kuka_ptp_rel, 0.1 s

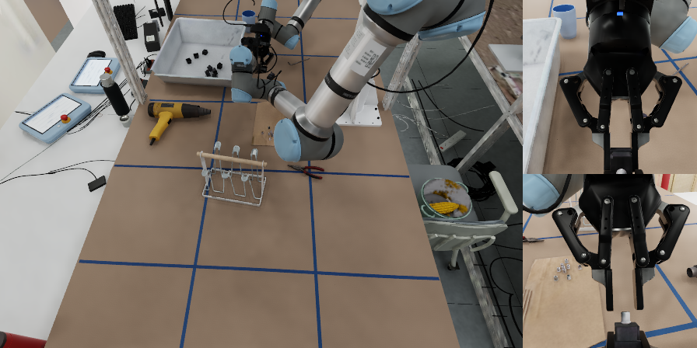R joints 32 -67 82 -6 111 12, 438 -82 129, 17 81 -56, 98 -21 0, 25. L joints -36 -135 -72 -155 -132 8, 445 -46 155, -12 -71 -70, -98 19 -3, 24. Camera 377 1111 1000, 2 -57 -82, -100 -3 0

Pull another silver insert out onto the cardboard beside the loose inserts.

R: GRIP(0.4)
L: PTP_REL {A1 0.04, A2 -0.02, A3 0.07, A4 -0.06, A5 0.04, A6 0.00}
L: GRIP(23.2)
